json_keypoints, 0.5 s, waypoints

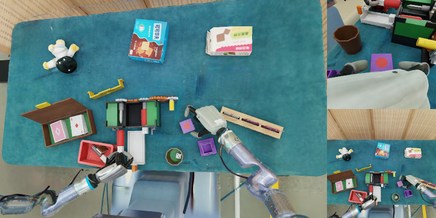R 368 -196 66, -28 78 -56, 94 34 1, 61, tips -8 91 125, -19 147 141, -25 92 89, -46 87 89, -60 89 72. L 255 85 59, 52 1 -85, 1 -100 0, 18, tips 23 95 109, 48 124 131, 43 85 81, 56 87 66, 71 88 55. Camera 342 -253 906, 10 19 -98, 1 -98 -19
{"right": {"points": [401.1, -290.4, 133.0, 329.4, -210.2, 66.1, 405.6, -182.7, 66.6], "thumb": [-7.8, 91.2, 124.8], "index": [-19.1, 147.2, 140.6], "middle": [-25.0, 91.5, 89.2], "ring": [-45.7, 87.1, 88.7], "little": [-59.6, 88.8, 71.6]}, "left": {"points": [192.0, 84.1, 160.7, 255.0, 65.8, 58.4, 254.7, 104.1, 58.6], "thumb": [23.2, 95.4, 108.8], "index": [47.9, 123.8, 131.4], "middle": [43.3, 85.2, 81.3], "ring": [55.8, 87.1, 66.1], "little": [71.4, 87.6, 55.4]}}

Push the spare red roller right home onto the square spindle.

{"right": {"points": [400.6, -289.5, 131.9, 325.4, -211.5, 64.3, 407.7, -181.3, 64.4], "thumb": [-7.8, 91.3, 124.6], "index": [-19.2, 146.4, 140.7], "middle": [-25.0, 91.5, 89.1]}, "left": {"points": [194.7, 84.1, 160.6, 257.8, 75.0, 58.4, 257.6, 95.0, 58.5], "thumb": [23.3, 95.3, 109.1]}}
